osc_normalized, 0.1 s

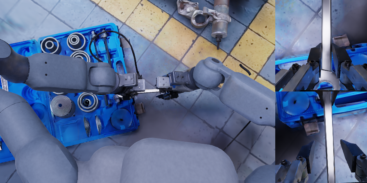R 312 6 160, -10 49 -87, 98 18 -1, 43. L 302 84 155, 6 -37 -93, -98 -18 0, 16. Camera 98 57 1442, 16 2 -99, 12 -99 0

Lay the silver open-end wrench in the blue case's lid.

[-0.014, -0.105, 0.084, 0.005, 0.003, 0.001, 0.10, -0.020, 0.052, 0.001, -0.001, -0.001, 0.053, 1.00]
